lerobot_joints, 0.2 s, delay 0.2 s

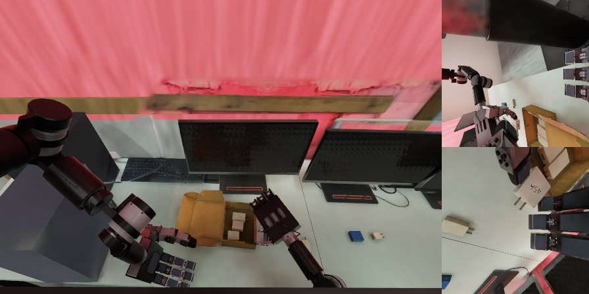R joints 89 -68 -127 -74 71 -32 -80, 387 -178 88, 13 -36 -92, -96 18 -20, 30, tips -113 -64 132, -111 -115 132, -75 -117 128, -52 -136 121. L joints -157 -76 34 103 -54 -68 -22, 247 99 156, -12 -99 1, -54 6 -84, 114, tips -111 42 144, -162 175 129, -136 197 129, -109 215 122. Torso joints 100. Base. Camera 43 -1 882, 69 0 -73, 0 -100 0
{"right_j1.pos": 89.0, "right_j2.pos": -68.0, "right_j3.pos": -127.2, "right_j4.pos": -73.5, "right_j5.pos": 71.3, "right_j6.pos": -32.2, "right_j7.pos": -80.2, "right_grip.pos": 26, "right_thumb_x.pos": -112.7, "right_thumb_y.pos": -64.1, "right_thumb_z.pos": 131.5, "right_index_x.pos": -111.3, "right_index_y.pos": -114.6, "right_index_z.pos": 131.6, "right_middle_x.pos": -74.7, "right_middle_y.pos": -117.2, "right_middle_z.pos": 127.7, "right_ring_x.pos": -52.4, "right_ring_y.pos": -136.2, "right_ring_z.pos": 120.8, "left_j1.pos": -157.1, "left_j2.pos": -76.2, "left_j3.pos": 34.0, "left_j4.pos": 103.3, "left_j5.pos": -53.6, "left_j6.pos": -68.1, "left_j7.pos": -21.9, "left_grip.pos": 100, "left_thumb_x.pos": -110.9, "left_thumb_y.pos": 41.6, "left_thumb_z.pos": 144.0, "left_index_x.pos": -161.5, "left_index_y.pos": 175.0, "left_index_z.pos": 129.2, "left_middle_x.pos": -136.2, "left_middle_y.pos": 197.0, "left_middle_z.pos": 129.2, "left_ring_x.pos": -108.6, "left_ring_y.pos": 214.7, "left_ring_z.pos": 121.8, "t1.pos": 99.7, "forward.pos": 0.0, "left.pos": 0.0, "turn_left.pos": 0.0}

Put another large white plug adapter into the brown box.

{"right_j1.pos": 99.8, "right_j2.pos": -83.4, "right_j3.pos": -128.0, "right_j4.pos": -57.1, "right_j5.pos": 67.3, "right_j6.pos": -34.4, "right_j7.pos": -85.3, "right_grip.pos": 25, "right_thumb_x.pos": -112.5, "right_thumb_y.pos": -63.4, "right_thumb_z.pos": 132.1, "right_index_x.pos": -111.3, "right_index_y.pos": -114.6, "right_index_z.pos": 131.7, "right_middle_x.pos": -75.1, "right_middle_y.pos": -117.8, "right_middle_z.pos": 127.9, "right_ring_x.pos": -52.4, "right_ring_y.pos": -136.2, "right_ring_z.pos": 120.8, "left_j1.pos": -157.1, "left_j2.pos": -76.2, "left_j3.pos": 34.0, "left_j4.pos": 103.3, "left_j5.pos": -53.6, "left_j6.pos": -68.1, "left_j7.pos": -21.9, "left_grip.pos": 100, "left_thumb_x.pos": -111.6, "left_thumb_y.pos": 41.4, "left_thumb_z.pos": 144.0, "left_index_x.pos": -161.2, "left_index_y.pos": 174.7, "left_index_z.pos": 129.4, "left_middle_x.pos": -136.1, "left_middle_y.pos": 196.8, "left_middle_z.pos": 129.3, "left_ring_x.pos": -108.7, "left_ring_y.pos": 214.9, "left_ring_z.pos": 121.8, "t1.pos": 99.7, "forward.pos": 0.0, "left.pos": -0.1, "turn_left.pos": 0.0}
